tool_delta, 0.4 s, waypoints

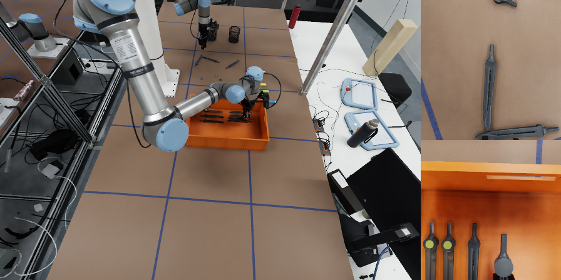R 219 925 784, 0 100 0, -5 0 -100, 13. L -21 913 1442, -1 100 -7, -42 -7 -91, 30. Camera 1009, 2 83 56, 100 -3 0

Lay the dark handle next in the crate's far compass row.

R499501523499500500488 L490488508508497502499
